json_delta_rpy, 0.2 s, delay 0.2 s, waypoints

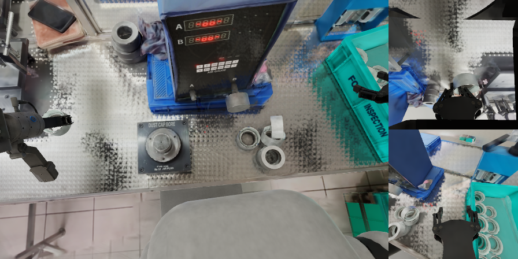R 361 -446 202, 76 28 -58, 36 -93 2, 72. L 373 378 131, 37 -3 -93, -3 100 -4, 12. Camera 131 43 756, 27 -3 -96, -12 -99 0

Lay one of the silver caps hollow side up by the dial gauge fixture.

{"left": {"position": {"x": 4.1, "y": 51.9, "z": -72.0}, "rotation": {"roll": 2.8, "pitch": -0.7, "yaw": 4.0}, "grip": 0.00}}
